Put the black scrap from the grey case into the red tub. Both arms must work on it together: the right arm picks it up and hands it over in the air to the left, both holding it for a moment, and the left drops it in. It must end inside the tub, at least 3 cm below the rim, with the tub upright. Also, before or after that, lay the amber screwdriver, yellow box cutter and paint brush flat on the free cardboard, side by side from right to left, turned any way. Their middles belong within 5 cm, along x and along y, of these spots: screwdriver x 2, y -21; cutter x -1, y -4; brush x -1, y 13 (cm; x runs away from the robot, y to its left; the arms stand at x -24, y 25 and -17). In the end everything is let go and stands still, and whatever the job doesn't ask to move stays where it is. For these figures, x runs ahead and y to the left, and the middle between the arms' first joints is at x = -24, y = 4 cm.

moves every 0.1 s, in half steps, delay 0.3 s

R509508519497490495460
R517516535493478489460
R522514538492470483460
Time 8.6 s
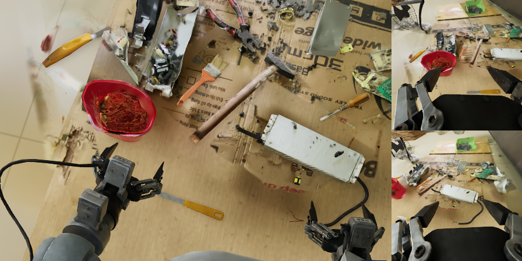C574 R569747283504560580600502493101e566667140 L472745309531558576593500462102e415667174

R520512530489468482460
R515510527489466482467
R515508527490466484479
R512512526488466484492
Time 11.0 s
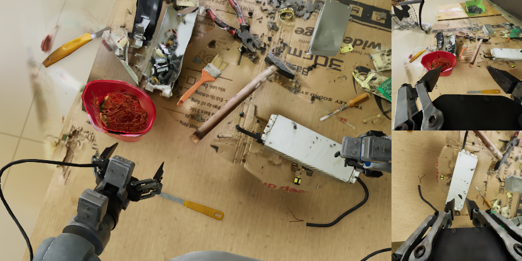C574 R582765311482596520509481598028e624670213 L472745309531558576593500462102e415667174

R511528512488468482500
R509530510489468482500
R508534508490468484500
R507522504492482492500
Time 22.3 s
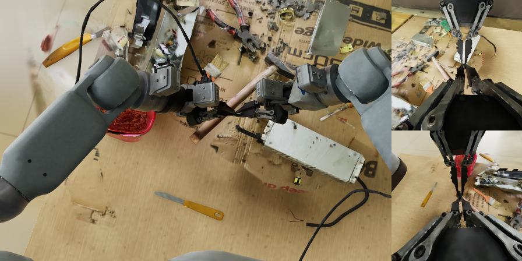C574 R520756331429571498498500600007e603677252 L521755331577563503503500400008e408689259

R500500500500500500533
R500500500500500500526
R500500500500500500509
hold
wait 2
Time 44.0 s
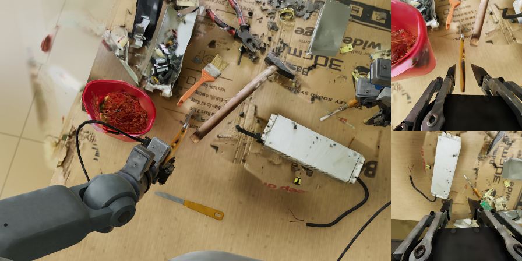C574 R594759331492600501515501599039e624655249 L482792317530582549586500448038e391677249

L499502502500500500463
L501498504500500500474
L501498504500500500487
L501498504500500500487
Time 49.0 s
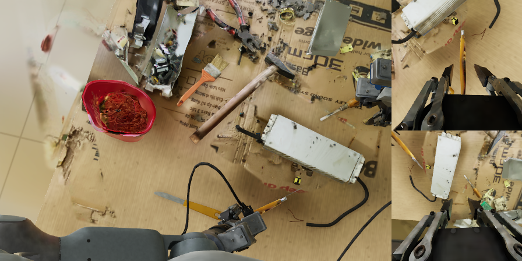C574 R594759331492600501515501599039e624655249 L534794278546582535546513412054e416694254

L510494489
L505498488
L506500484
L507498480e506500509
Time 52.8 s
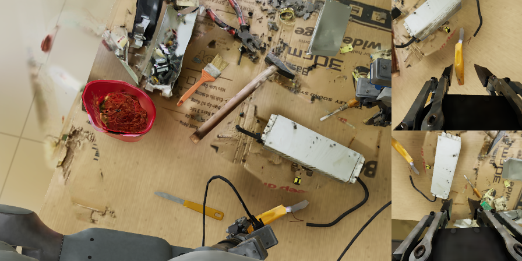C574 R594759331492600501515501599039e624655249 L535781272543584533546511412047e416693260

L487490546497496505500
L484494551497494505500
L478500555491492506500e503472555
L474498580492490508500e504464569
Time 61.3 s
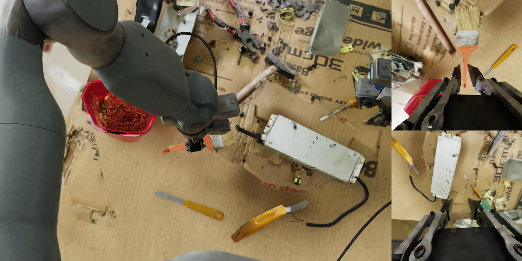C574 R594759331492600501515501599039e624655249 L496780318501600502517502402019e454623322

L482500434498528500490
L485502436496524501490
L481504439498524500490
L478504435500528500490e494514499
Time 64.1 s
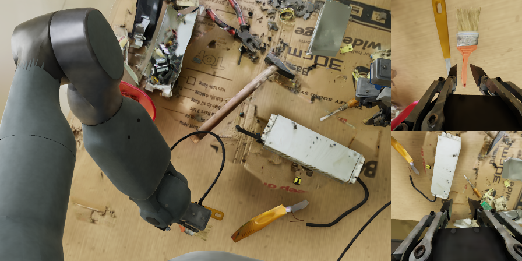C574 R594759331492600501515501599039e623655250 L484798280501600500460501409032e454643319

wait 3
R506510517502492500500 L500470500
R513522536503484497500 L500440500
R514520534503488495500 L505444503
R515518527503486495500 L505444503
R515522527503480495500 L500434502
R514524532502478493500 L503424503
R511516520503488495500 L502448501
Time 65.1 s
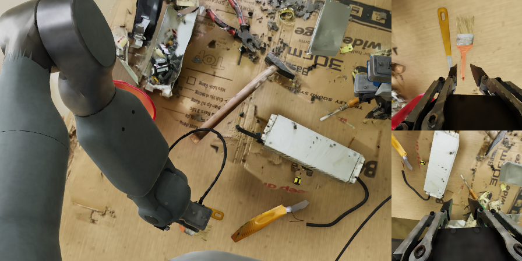C574 R595763337493600502505499600039e620656253 L483789279500600500459500409032e452637320

R513520521503486495500 L502448501e510446506
R517530527502476493500 L500436502e512432505
R512528526503480495500 L501438504
R515536527505476495500 L498468500
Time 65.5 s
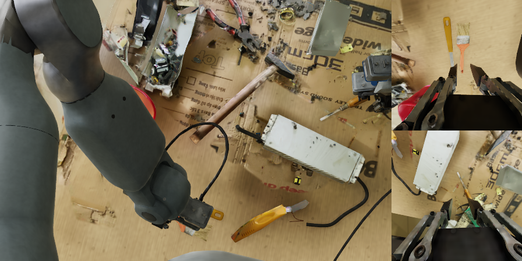C574 R597767342496600503492496600039e616657258 L483777279501600500460500408032e450627322

R522548530504470491500 L498490500
R514552523504470491500 Le523486501
R512544516504476493500 L499500504e527486500
R516538508502480493500 L498500507
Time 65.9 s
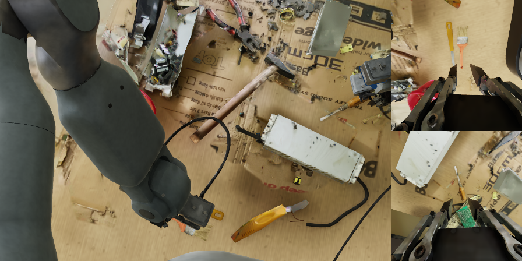C574 R599775349500600506470494595039e610658264 L484768279501600500459500409032e451618323

R509524502499490496500 L497500505
R504518501500496498500 L499500504
R504520501
R504522499
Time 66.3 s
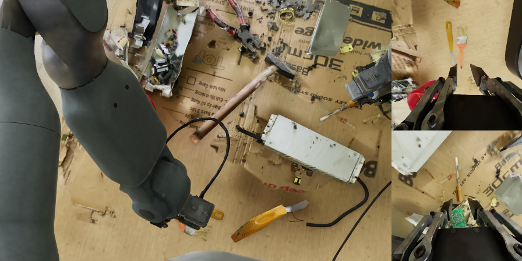C574 R600782352502600509457493590039e605660267 L484768279501600500460500409032e453617323

R504520499
R504516499500498500500
R504516499
R504516499500498498500
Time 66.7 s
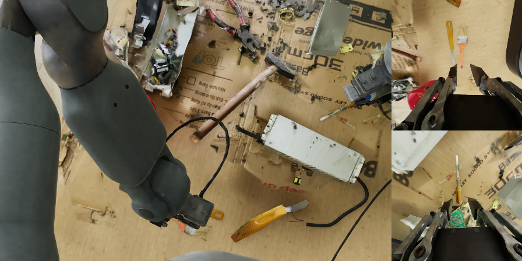C574 R600785352503600509456493589039e602662269 L483768280501600500460500409032e453617323

R504514499 Le510494500
R502508500 Le510494500
R504502499
hold
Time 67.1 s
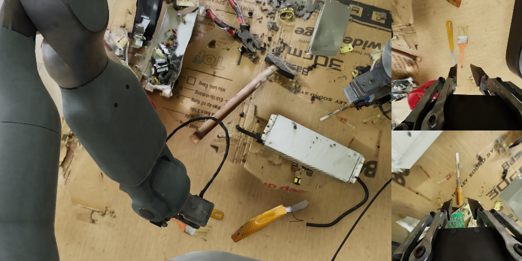C574 R600788352503600509455493589039e599663270 L484768280501600500460500408032e454617323

hold
R500514500
R500528500
R501534498
R507532496
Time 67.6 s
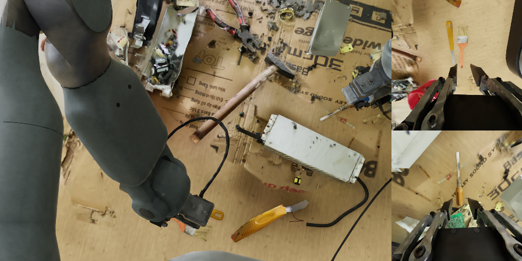C574 R601789353503600509454493589039e597664271 L484768280501600500460501409032e455617323

R510524498
R507518496
R507508496500502500460
R505504497500502500460
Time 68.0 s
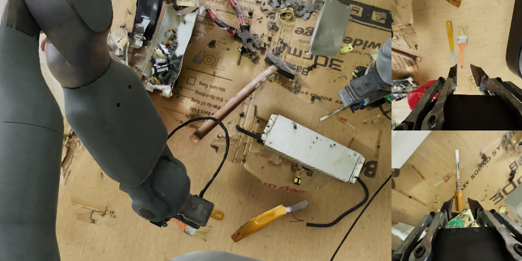C574 R600795353503600509454493588039e591666273 L483768280501600500460500409032e455617323

R504500499500500500472
R502500500500500500481
R500500500500500500481
R500500500500500500481
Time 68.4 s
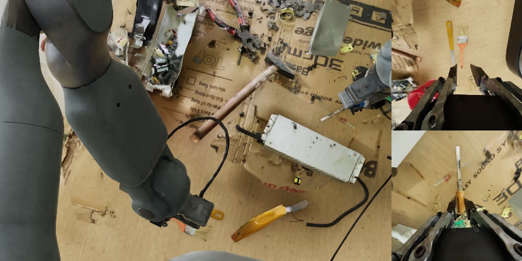C574 R601796352503600509454493589019e588667274 L484768280501600500460500409032e455617323

R490490494
R481478490
R478460493
R476446502
R483438508
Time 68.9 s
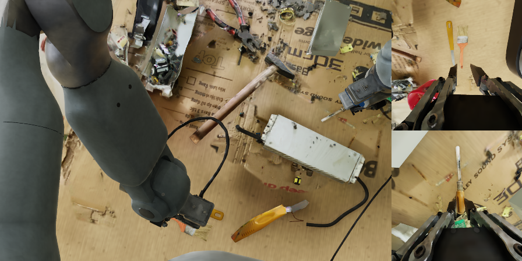C574 R601795351504600509455494589019e592666272 L484768280501600500460500409032e455617323

R489438507
R489462507
R489484507
R492498502
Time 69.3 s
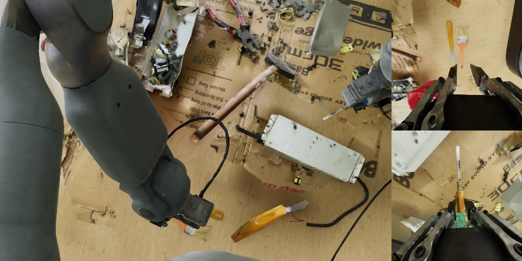C574 R599785350504600509455494589019e602662268 L484768280501600500460500409032e455617323

R496498501
hold
hold
R495488472
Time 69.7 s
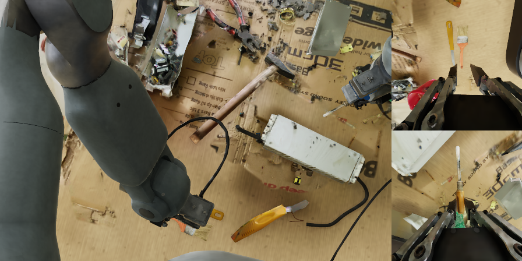C574 R598782351503600509454493589019e606660266 L484768280501600500460500409032e455617323

R493478444500502500490
R491482445
R479490445500500502490
R479494437500502502490
R488498423499504502490
R488498451
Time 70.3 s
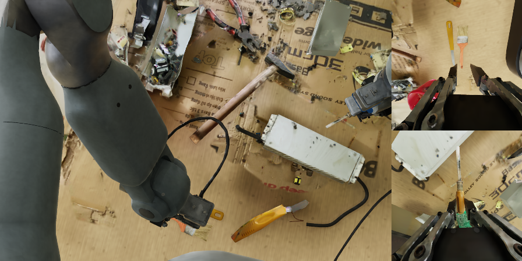C574 R598779342504599509456494590019e614659259 L484768280501600500460500409032e455617323

R484498452500500502490
R488498441502502500490
R491502422500504500490
R488502451
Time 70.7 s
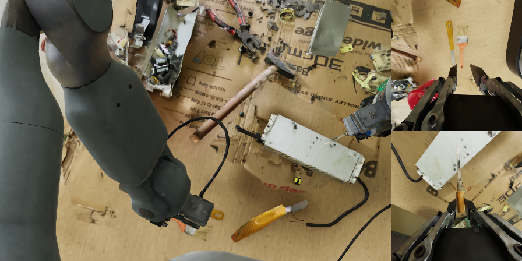C574 R596778330503600509459493591019e621657250 L484768280501600500460500409032e455617323

R487500454500500500490
R488498443500504500490
R490500422e521500443
R490502449e513504460
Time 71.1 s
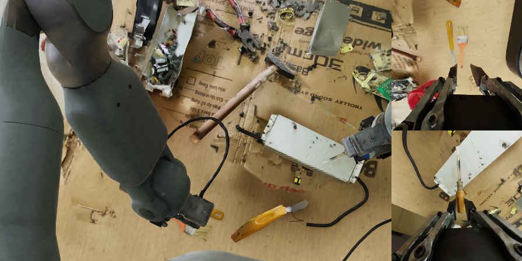C574 R595778319504600509461493592019e626656242 L484768280501600500460500409032e455617323

R488500451500502502490
R491496445502506500490
R492500424
R488500451
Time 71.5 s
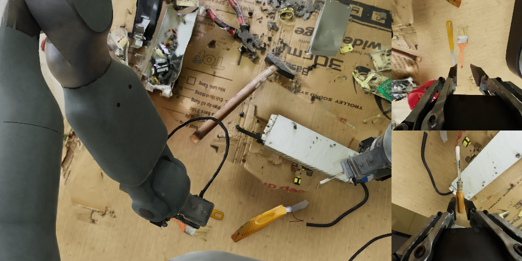C574 R594779307504600508463494593019e629656234 L484768280501600500460500409032e455617323

R490500451500502502490
R492498442
R491502420498504500490
R488502451
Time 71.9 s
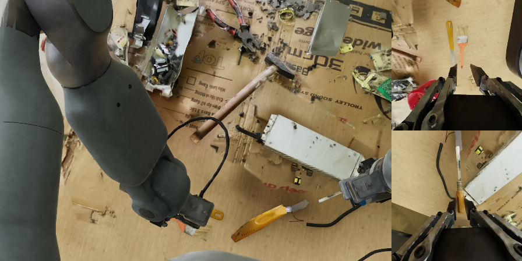C574 R593778296504600509466493594019e632654227 L484768280501600500460500409032e455617323

R489508455500502500490
R493514444502504500490
R491520422498504500490
R492512450e501502469
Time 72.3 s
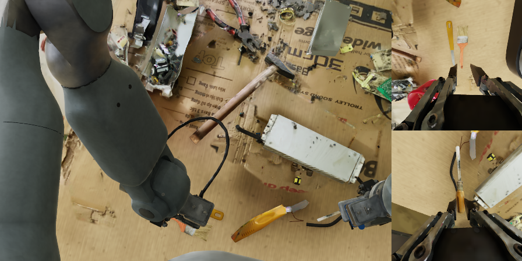C574 R591779284505600508469493595019e634652220 L484768280501600500460500409032e455617323

R494526468e495514479
R496538474502502500490
R498544466
R502536473
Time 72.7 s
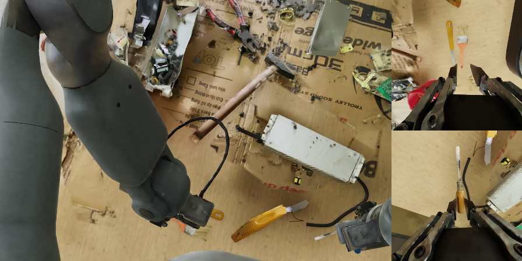C574 R590782274505600508471494595019e635652215 L484768280501600500460500409032e455617323

R502526483
R502522489
R503522495
R503520497
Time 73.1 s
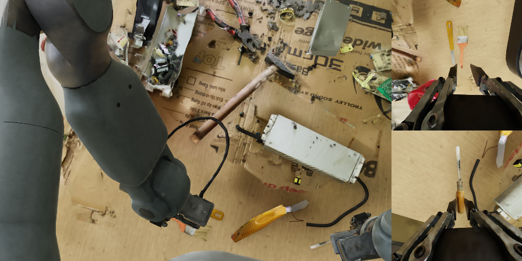C574 R589790268505600508472493596019e633655213 L483768280501600500460500409032e455617323

R503518497
R501516498
R501516498
R501516498e494514491
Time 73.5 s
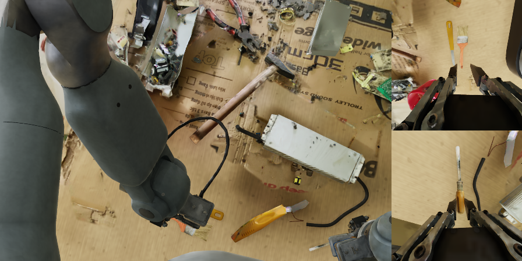C574 R589793268505600509472493596019e632657214 L483768280501600500460500409032e455617323

R501510498500500500520e495510489
R501504498500502500520
R502502501500500500517
R502502500500500500506
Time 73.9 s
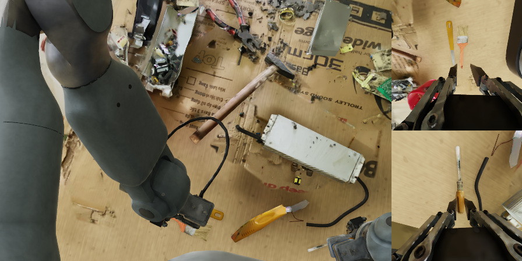C574 R589796267505600509472493596020e631659213 L483768280501600500460501409032e455617323

hold
hold
hold
hold
